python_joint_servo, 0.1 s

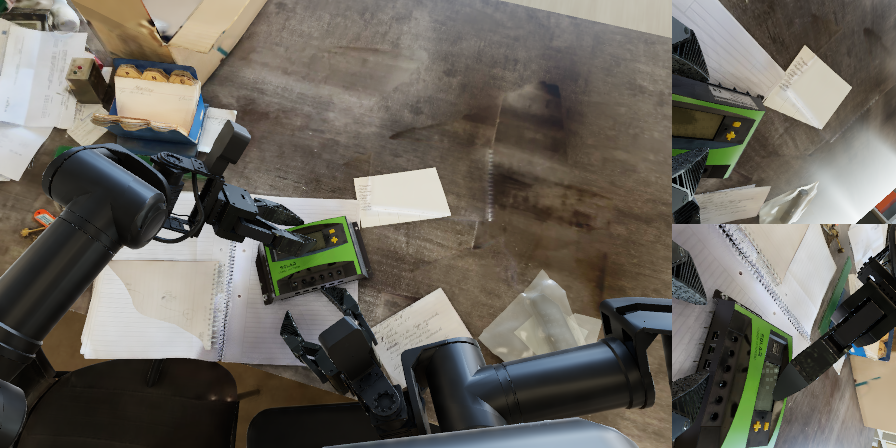R joints -42 -33 104 -119 -59 3 -64, 311 80 39, 72 44 -54, 52 -85 0, 61. L joints -44 43 -53 -87 48 50 -50, 422 71 50, -9 -78 -61, -77 -33 54, 62. Camera 158 41 800, 35 -2 -94, -6 -100 0
right.servo_j([-0.737, -0.572, 1.812, -2.074, -1.024, 0.057, -1.124])
right.gripper.move(0.061)
left.servo_j([-0.763, 0.746, -0.932, -1.519, 0.836, 0.878, -0.877])
left.gripper.move(0.062)

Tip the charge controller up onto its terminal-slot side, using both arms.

right.servo_j([-0.744, -0.565, 1.804, -2.061, -1.032, 0.054, -1.111])
right.gripper.move(0.062)
left.servo_j([-0.746, 0.759, -0.926, -1.543, 0.849, 0.879, -0.860])
